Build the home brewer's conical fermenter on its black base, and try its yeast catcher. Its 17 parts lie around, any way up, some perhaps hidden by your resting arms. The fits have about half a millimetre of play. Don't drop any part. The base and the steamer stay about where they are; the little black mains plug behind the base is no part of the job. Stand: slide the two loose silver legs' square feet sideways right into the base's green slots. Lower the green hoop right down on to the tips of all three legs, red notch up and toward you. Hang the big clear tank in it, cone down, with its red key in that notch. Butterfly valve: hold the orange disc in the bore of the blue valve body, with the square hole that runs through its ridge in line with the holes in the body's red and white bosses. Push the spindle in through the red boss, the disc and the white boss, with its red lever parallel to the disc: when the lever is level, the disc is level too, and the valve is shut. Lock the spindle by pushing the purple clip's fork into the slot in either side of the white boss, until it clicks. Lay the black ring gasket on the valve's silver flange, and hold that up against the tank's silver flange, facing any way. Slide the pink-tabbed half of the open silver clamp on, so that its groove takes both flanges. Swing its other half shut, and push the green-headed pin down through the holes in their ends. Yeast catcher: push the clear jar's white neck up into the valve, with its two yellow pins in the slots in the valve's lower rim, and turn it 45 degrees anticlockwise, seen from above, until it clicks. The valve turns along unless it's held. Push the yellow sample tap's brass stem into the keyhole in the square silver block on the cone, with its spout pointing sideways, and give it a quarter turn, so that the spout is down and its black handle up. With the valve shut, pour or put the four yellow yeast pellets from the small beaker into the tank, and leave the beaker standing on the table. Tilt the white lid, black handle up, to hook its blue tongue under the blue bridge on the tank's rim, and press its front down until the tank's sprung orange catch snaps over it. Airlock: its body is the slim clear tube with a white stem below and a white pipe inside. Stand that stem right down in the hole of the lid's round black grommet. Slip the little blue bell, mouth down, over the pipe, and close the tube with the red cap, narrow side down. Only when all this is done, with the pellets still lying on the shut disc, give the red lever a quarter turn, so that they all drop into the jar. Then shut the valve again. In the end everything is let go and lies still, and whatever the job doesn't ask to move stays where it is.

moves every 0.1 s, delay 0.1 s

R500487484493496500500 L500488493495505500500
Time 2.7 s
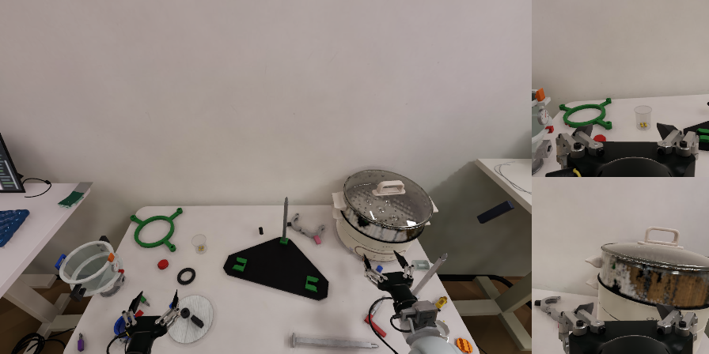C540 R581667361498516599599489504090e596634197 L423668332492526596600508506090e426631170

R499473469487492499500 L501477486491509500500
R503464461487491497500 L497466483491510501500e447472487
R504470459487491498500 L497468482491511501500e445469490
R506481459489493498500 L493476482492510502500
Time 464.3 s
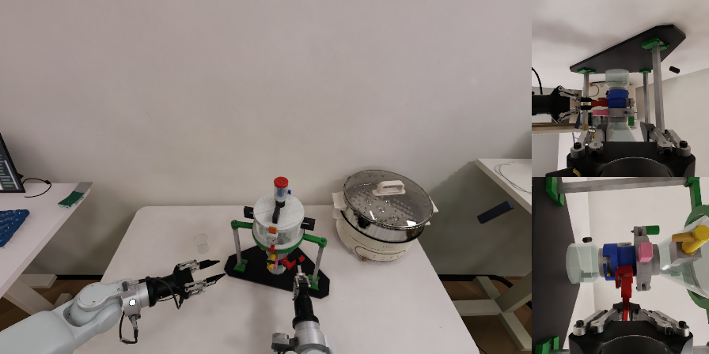C540 R520676360498507600510401507008e565652208 L465664345584525548451499587044e362604239

R499506498489500516492
R499506498489500516492
R498506498489500516492
R498506498489500515492e506499501
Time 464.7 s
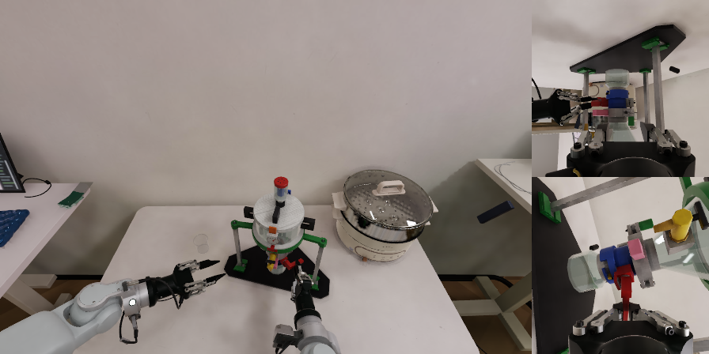C540 R519679360494522597532408522008e565651207 L465664345584525548451499587044e362604239

R498506497488500515492e508499503
R498505498489500515492
R497505498489500515492
R497505497489500515492
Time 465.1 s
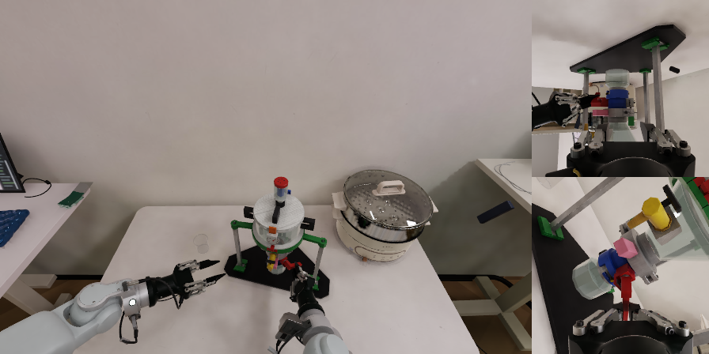C540 R518681359488535593551422536008e566651208 L465664345584525548451499587044e362604239

R497505497489500516492e505500504
R497505497488500516492e507500506
R497504497489500514492
R497504497489500515492
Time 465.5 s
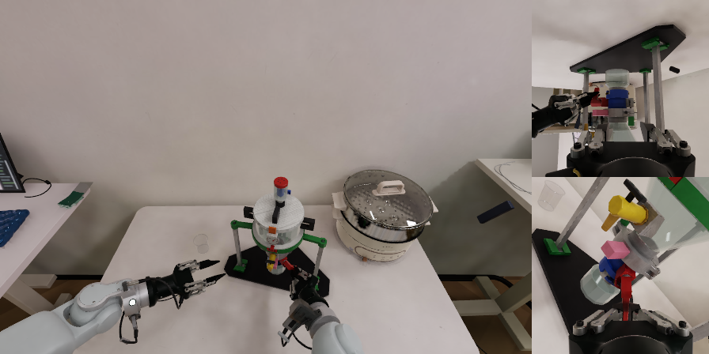C540 R516683358479546586567442547008e566652209 L465664345584525548451499587044e362604239

R496504497488500516492
R496503497488500515492e504500508
R495503497489501515492e506500509
R496502497489500515492
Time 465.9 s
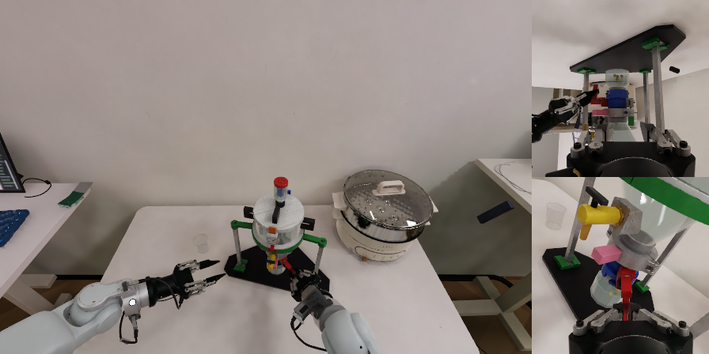C540 R514685356467553578578468554008e565652211 L465664345584525548451499587044e362604239

R496502497489500515492
R496502497489500515492
R495502497489500515492e504500510
R495501497488500516492e508500511
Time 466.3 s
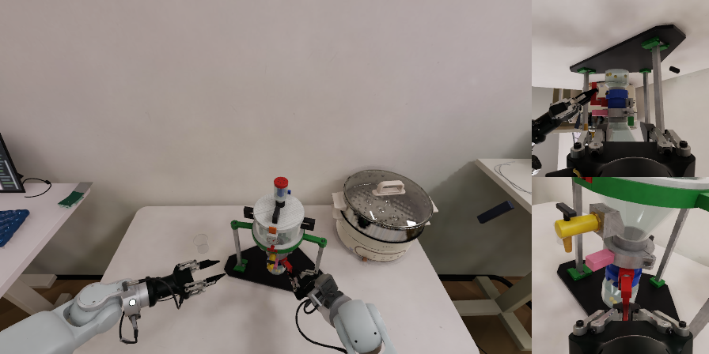C540 R512685355455556570582495557008e566652214 L465664345584525548451499587044e362604239

R498501499493500509492
hold
hold
hold
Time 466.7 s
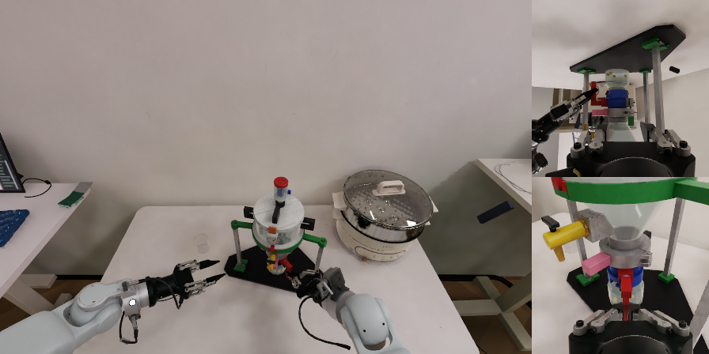C540 R511685354450556566582505557008e567652216 L465664345584525548451499587044e362604239

hold
hold
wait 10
R503500501505500493492
R505500503509500487492
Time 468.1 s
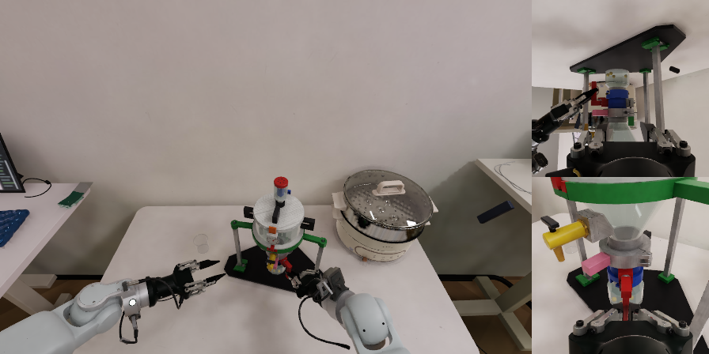C540 R512685355453556568582500557008e568652216 L465664345584525548451499587044e362604239

R504500501510499485492
R504499501510499485492e517495496
R504499500511499485492e517495497
R505499500511499485492
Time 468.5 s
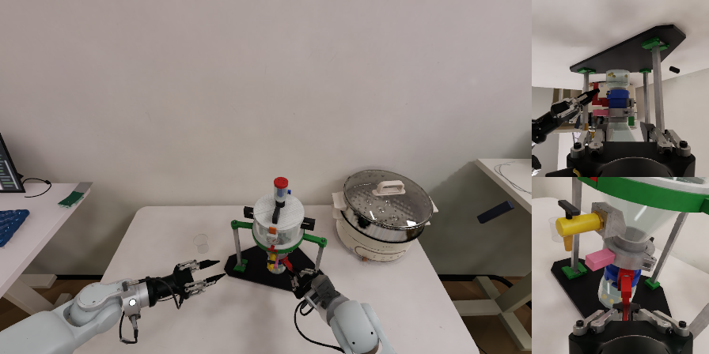C540 R514685357464554576579474555008e571651214 L465664345584525548451499587044e362604239

R504499500510499485492
R503498501510499485492
R503498501510500485492
R503498500510500485492
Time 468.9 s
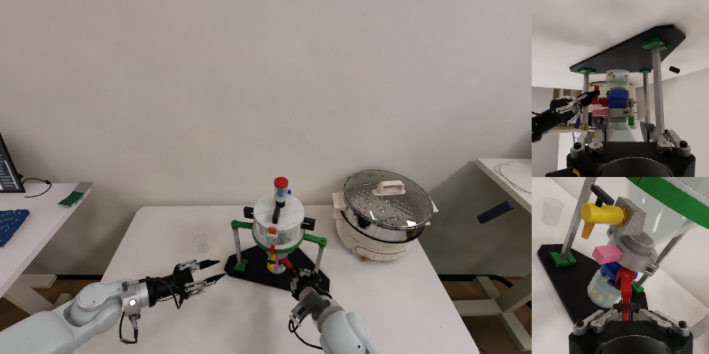C540 R516684358476549584571450549008e574650214 L465664345584525548451499587044e362604239

R503497500510499485492
R503497501510499485492
R503497501511499485492
R503497501511499486492e497500496
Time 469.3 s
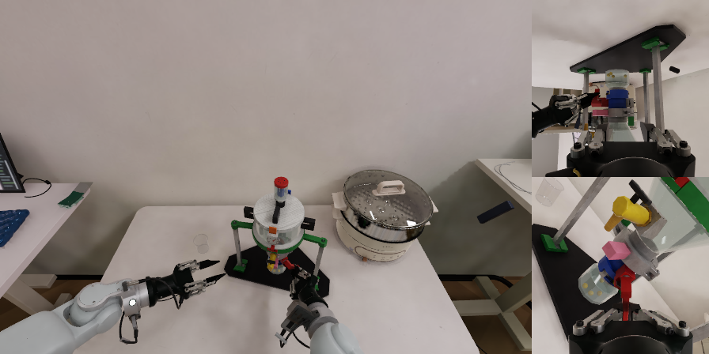C540 R517682359486539591558429540008e575650213 L465664345584525548451499587044e362604239

R502496501510499486492e495501496
R502496500510501486492
R502496500510501486492
R501496501510500486492
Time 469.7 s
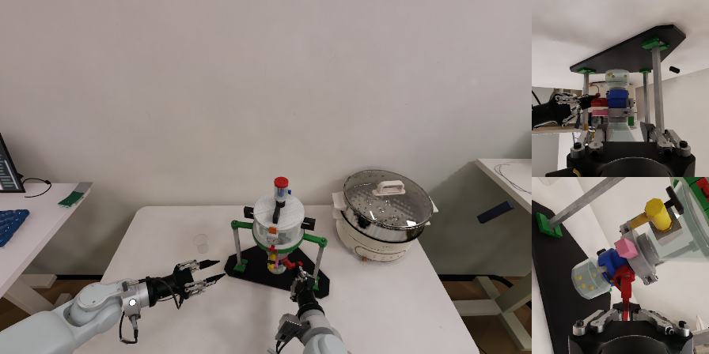C540 R519680360493527596541413528008e574650213 L465664345584525548451499587044e362604239

R501495501510499485492
R501495501510499485492e492502497
R501495501510500485492e489503496
R501495500510501487492
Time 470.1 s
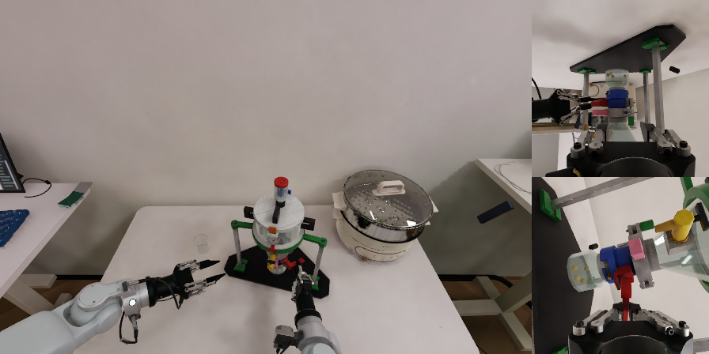C540 R519677360497514599520403514008e574650213 L465664345584525548451499587044e362604239

R500495500510500486492
R500494501510500485492
R500497501506500491492e492502498
Re492502495
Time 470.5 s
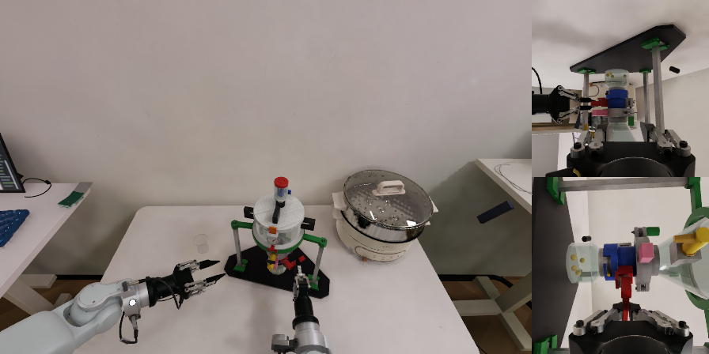C540 R520675360498501600501400501008e572651214 L465664345584525548451499587044e362604239

hold
hold
R500500499500500501514
R500500499500500501512
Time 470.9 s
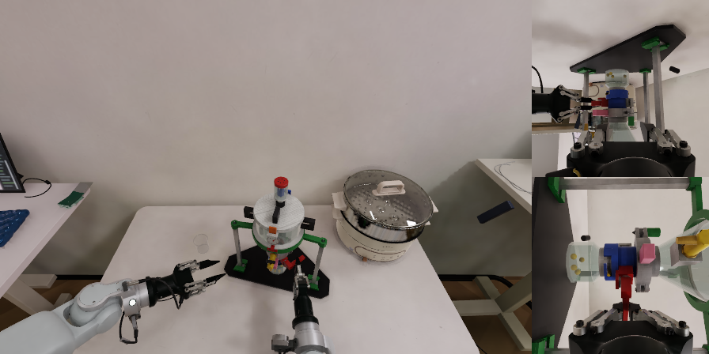C540 R520675360499502600502400502009e570651213 L465664345584525548451499587044e362604239

R500500500500500500510
R499498500
R499498500
R499498500
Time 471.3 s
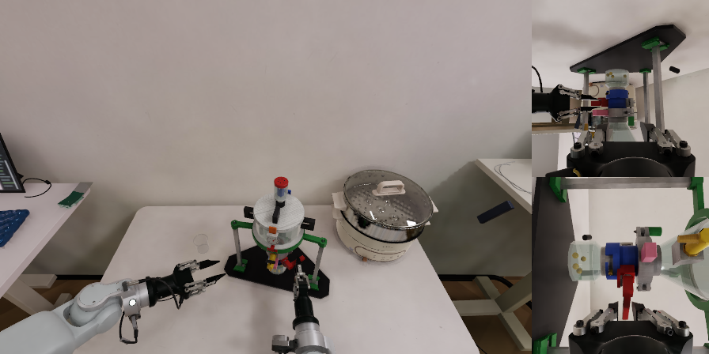C540 R520675360499502600502400502019e570651212 L465664345584525548451499587044e362604239

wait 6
R500500486
R501500475
R501503471
R501503482e493497477
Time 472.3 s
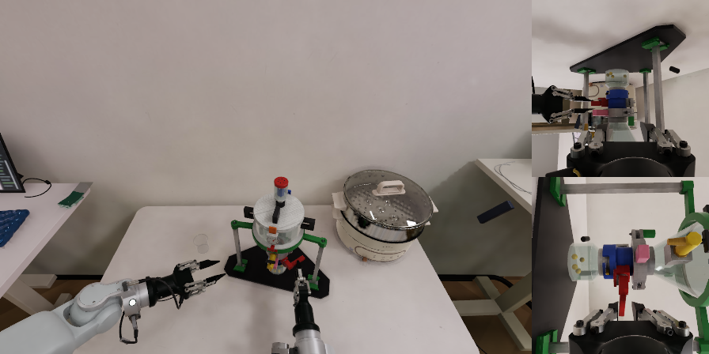C540 R520675353499501600502400501019e570650207 L465664345584525548451499587044e362604239

R501502486e490498478
R503502486
R501502485
R501501488
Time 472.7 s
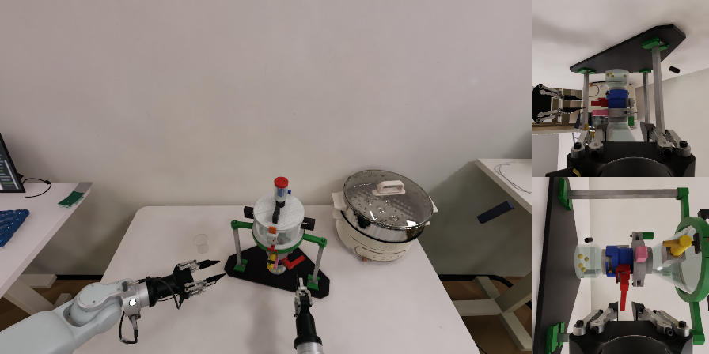C540 R520675348499501600502400501019e568649200 L465664345584525548451499587044e362604239

R501501491e494497486
R501501492e493498486
R502502492
R501501491
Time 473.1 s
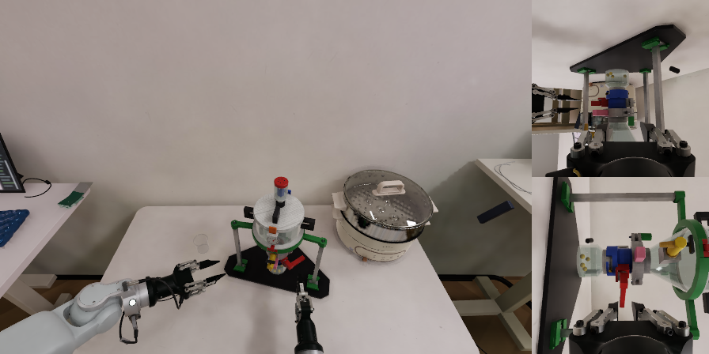C540 R520675345499501600502400502019e567648196 L465664345584525548451499587044e362604239

R501500492
R501501495
R501501498
hold
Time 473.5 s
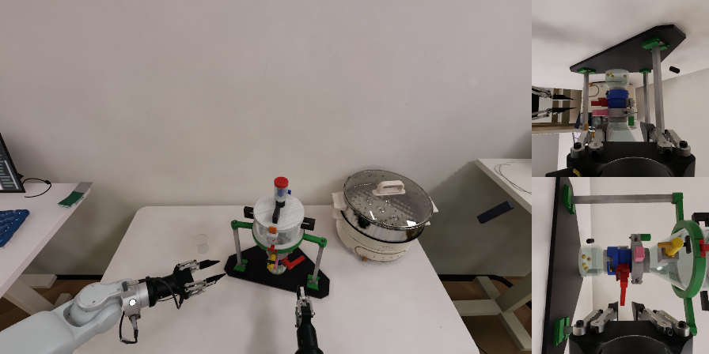C540 R520675343499502600502400502019e567647194 L465664345584525548451499587044e362604239

hold
hold
hold
hold
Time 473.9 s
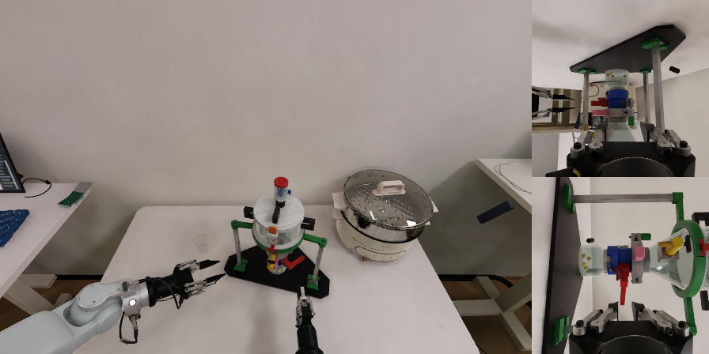C540 R520675343499502600502400502019e567647194 L465664345584525548451499587044e362604239

hold
hold
hold
hold
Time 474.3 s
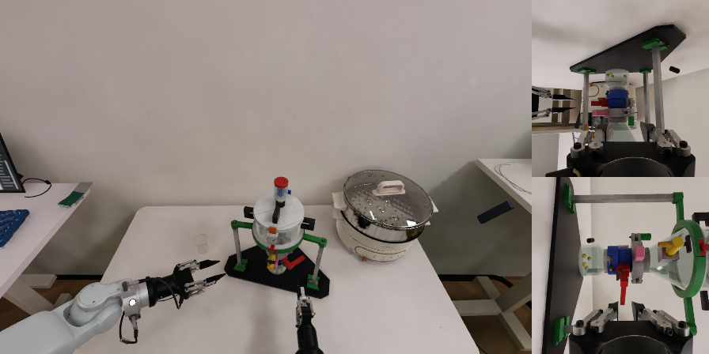C540 R520675343499502600502400502019e567647194 L465664345584525548451499587044e362604239

hold
hold
hold
hold
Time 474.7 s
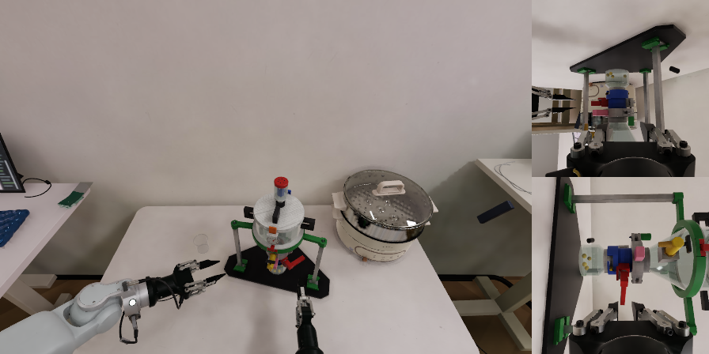C540 R520675343499502600502400502019e567647194 L465664345584525548451499587044e362604239

done
